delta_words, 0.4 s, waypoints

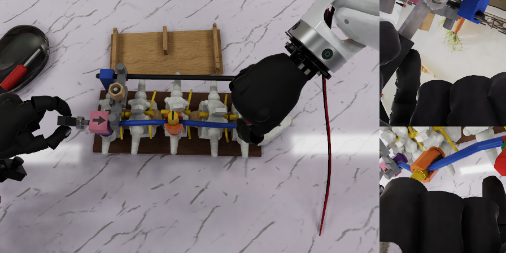R 90 545 226, 0 100 1, 89 0 46, 29, tips -18 -121 209, -9 -157 201, -24 -125 103, -9 -127 94, 10 -120 89. L -213 551 221, 97 23 2, 8 -42 90, 11, tips 3 150 190, 4 160 183, -15 136 94, 0 135 82, 16 127 79. Camera 700, -2 93 36, 100 2 0

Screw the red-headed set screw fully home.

R left 1 down 16 tipnear 1 cw 1 close 1t500500500l500500500 L close 11t499500501i500500500
